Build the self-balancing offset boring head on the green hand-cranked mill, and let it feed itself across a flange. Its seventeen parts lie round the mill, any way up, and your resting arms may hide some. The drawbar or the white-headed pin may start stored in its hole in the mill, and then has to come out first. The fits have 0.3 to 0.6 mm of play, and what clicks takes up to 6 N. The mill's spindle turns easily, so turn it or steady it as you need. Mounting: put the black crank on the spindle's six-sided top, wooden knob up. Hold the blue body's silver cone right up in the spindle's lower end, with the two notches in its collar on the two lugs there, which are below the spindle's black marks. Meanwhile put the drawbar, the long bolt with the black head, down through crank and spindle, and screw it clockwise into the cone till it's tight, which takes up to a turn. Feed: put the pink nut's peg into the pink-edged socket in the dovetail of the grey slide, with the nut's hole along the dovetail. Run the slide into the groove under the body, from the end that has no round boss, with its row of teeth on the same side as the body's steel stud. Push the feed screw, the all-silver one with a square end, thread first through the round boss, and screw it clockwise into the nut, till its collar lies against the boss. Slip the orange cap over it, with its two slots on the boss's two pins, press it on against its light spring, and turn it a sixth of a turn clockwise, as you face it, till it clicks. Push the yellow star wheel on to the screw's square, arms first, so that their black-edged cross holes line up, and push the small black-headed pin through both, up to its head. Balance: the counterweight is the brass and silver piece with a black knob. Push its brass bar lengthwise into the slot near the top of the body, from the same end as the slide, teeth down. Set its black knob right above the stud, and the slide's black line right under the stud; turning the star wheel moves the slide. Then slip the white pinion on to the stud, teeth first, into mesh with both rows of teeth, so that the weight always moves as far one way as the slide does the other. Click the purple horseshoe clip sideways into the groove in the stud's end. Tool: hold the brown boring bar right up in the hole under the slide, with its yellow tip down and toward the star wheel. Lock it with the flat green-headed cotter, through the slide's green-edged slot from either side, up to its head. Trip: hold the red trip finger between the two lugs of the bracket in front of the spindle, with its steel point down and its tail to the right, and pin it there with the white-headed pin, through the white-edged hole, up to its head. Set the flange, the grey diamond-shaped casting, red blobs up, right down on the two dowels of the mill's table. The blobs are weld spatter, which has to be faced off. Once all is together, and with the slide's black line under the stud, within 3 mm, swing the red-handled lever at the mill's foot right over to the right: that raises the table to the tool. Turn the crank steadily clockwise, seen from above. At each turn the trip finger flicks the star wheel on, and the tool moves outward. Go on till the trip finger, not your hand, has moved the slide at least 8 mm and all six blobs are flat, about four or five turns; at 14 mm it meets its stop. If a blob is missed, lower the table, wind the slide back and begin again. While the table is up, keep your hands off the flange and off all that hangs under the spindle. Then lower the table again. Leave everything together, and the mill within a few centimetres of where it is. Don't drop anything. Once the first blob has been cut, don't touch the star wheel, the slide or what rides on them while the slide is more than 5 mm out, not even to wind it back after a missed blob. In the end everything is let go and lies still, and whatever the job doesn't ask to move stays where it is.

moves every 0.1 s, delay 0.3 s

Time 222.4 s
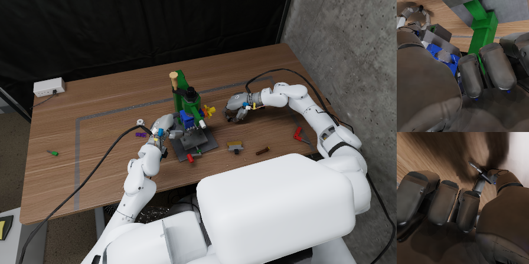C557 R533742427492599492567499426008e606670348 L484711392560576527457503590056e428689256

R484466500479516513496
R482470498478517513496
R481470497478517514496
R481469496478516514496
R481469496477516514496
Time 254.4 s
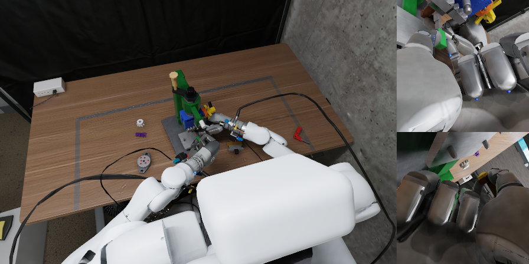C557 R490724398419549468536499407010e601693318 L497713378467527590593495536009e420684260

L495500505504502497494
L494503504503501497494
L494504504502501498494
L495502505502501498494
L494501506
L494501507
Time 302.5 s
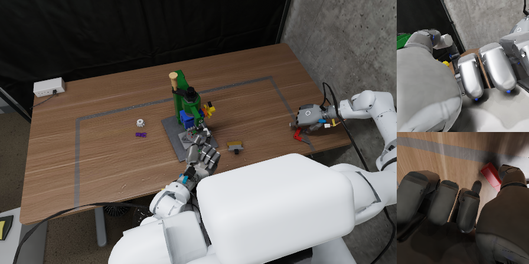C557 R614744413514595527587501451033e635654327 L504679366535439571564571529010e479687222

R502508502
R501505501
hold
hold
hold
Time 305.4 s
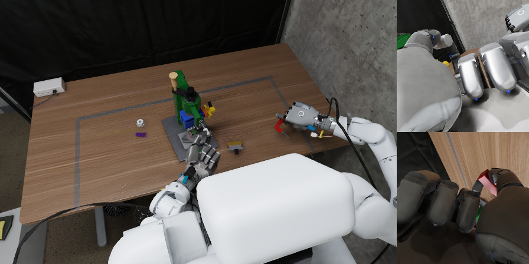C557 R581714407485575564566556450012e633669286 L504679366535439571564571529010e479687222

R437465482519507521491
R437465483519506521491
R436463484519506522491e447525481
R436463485519506523491e445524490
R437464484519506522491
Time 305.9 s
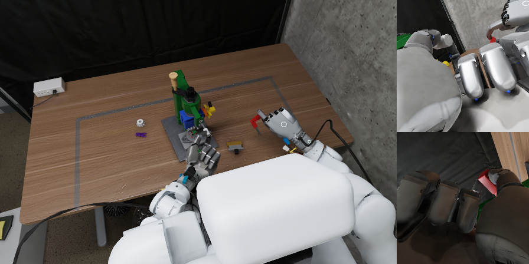C557 R553698399476542588537587469012e613684266 L504679366535439571564571529009e479687222

R438467486518506521491
R448475488512504516491
R458483490508502511491e475509511
R469492491504501505491e494505510
R470498489
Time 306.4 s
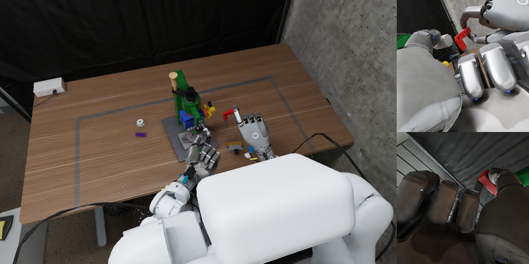C557 R526681392478504597504600496012e589693263 L504679366535439571564571529009e479687222

R481500493
R493500497
hold
hold
R496501499501499502491
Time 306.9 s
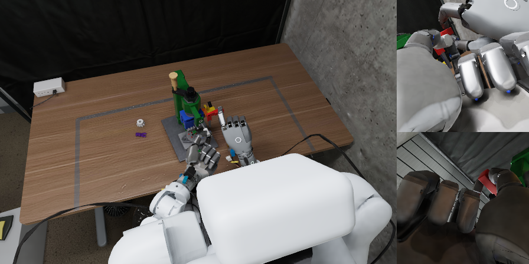C557 R516679389479500598500600500012e582695265 L504679366535439571564571529009e479687222

R494501498503498504491
R494501499502498504491
R493501500502498503491e508505516
R492501498503498504491e511506520
R491501497503497502491
R493500498
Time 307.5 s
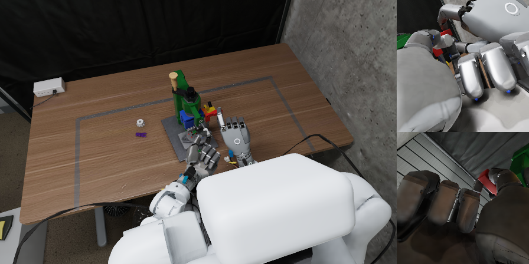C557 R515679388478497597494600502012e582696267 L504679366535439571564571529009e479687222

R498500500
hold
hold
hold
hold
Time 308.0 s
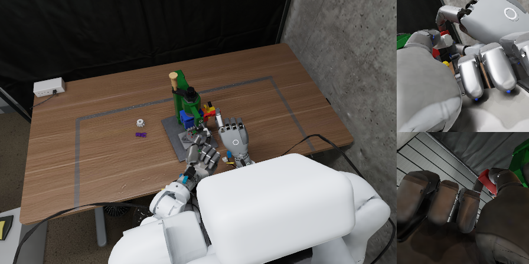C557 R513679388475494597492600504012e584697271 L504679366535439571564571529009e479687222

R497500498
R495500497501501501491
R494500497
R494500498e508502509
R494500498e513502511
R491500496
R500500500500500500491
hold
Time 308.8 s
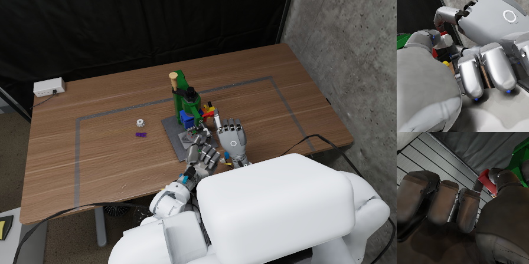C557 R511679387477493597491599505012e584698272 L504679366535439571564571529009e479687222

hold
hold
hold
R500499499
R502498499
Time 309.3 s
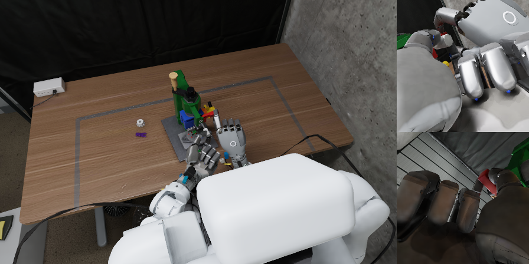C557 R511680387477493597491599505012e586698274 L504679366535439571564571529009e479687222

R500499499
R498500499500499500491e511500509
R496500498e512501511
R493500497
R493500496
R494501497
R494501497e504501508
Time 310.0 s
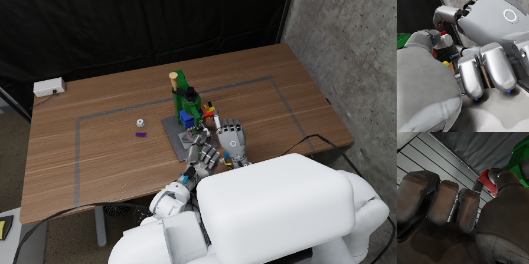C557 R510679386476492597491599505012e589698277 L504679366535439571564571529009e479687222

R493501497e506501510
R492500497
R494500497
R497501498
R497501498e503500504
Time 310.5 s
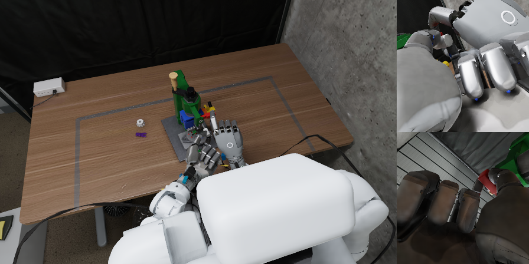C557 R508679385476493597491599505012e590698279 L504679366535439571564571529009e479687222

R497501499e503500504
R497501499
R497501499
R500500500
hold
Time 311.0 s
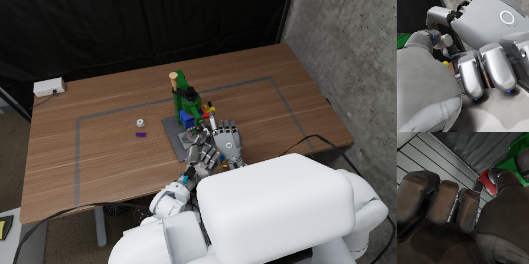C557 R508679385477492597491599505012e590699280 L504679366535439571564571529009e479687222

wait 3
R500501500 L500500502
R500502500 L499500504
R500502500 L498500505
L498500506
Re504500508 L498500504
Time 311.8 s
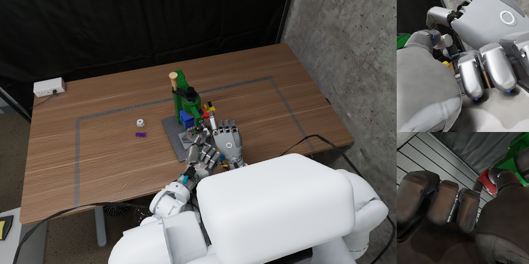C557 R508679385476493597491599505012e591699280 L504679367535439571564571529009e479687222

Re504500508 L498501503
L499501501
L499501501
hold
hold
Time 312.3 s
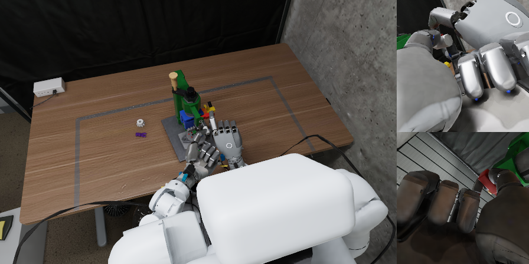C557 R508679385476493597491599505012e592699282 L504679368536439571565571529009e478688224

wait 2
L498502502
L497502503
L497502504
L497501504
L497500504
L497500505
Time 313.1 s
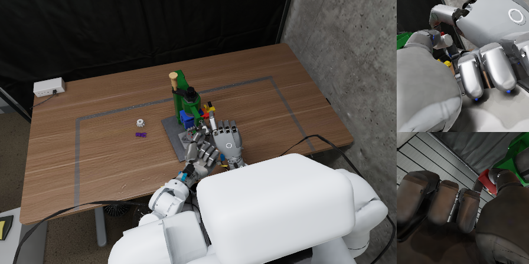C557 R508679385476493597491599505012e592699282 L503680369535439571565571529009e478689225

L497501506
L496501507
L496501507
L496501507
L497501504
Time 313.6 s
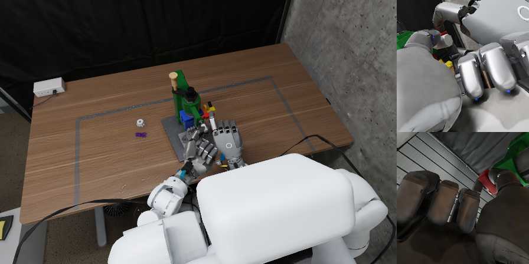C557 R507680385476493597491599505012e592699282 L502679371535439571565570529009e477690227

L498501502
hold
hold
L498501502
L498501504
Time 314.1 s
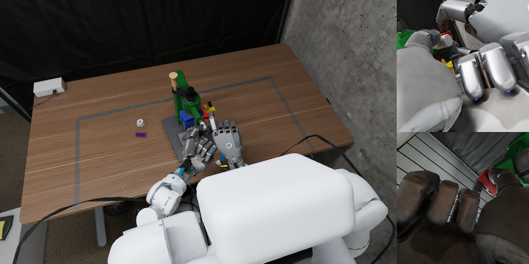C557 R507680385476493597491599505012e592699282 L501679373535439571565571529009e476692230

L497501505
L497501505
L497501504
L496501504
L497501502
L497501502
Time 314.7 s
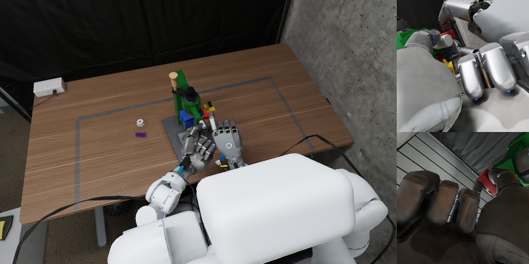C557 R507680385476493597491599505012e592699282 L500679375535439571565571529009e476692231

L500500500
hold
hold
hold
hold
R500500499500501500528
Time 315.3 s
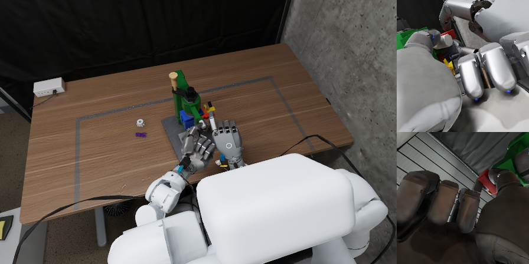C557 R507680385476493597491599505012e592699282 L500679375536439571565571529009e476693231

R500500499500501500528 L500499500
R499500500500500500519 L500499500500500500526
R500502501e503500504 L500500500500500500526
R500502501 L500500500500501500517
R500502501
R500503501
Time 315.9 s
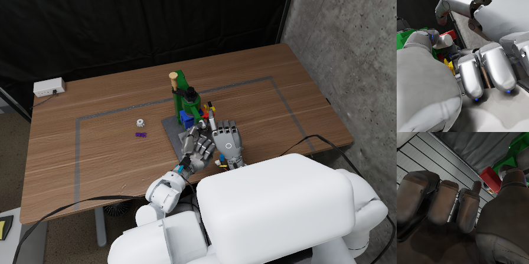C557 R507679385476492597490599506034e591699282 L500680375535439571564571529028e476693231

R501503501
R501503501 L502500499
R500503501
R500503500
R500503500
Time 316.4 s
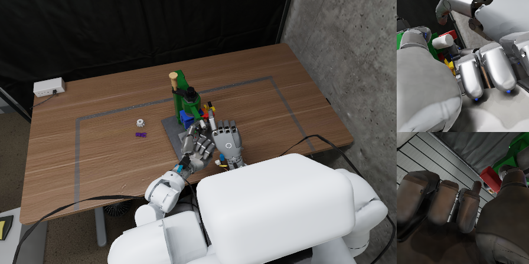C557 R507679385476492597490599506034e592699282 L500679375536439571565571528030e476693232

R500503500
R500503501
R500503501
R500502500
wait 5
R512501496 L503500490
R524500492 L507500481
R536493501492496499500 L510500475
R540486511483491498500 L510500475
R536476518478486496500e585452512 L506500484
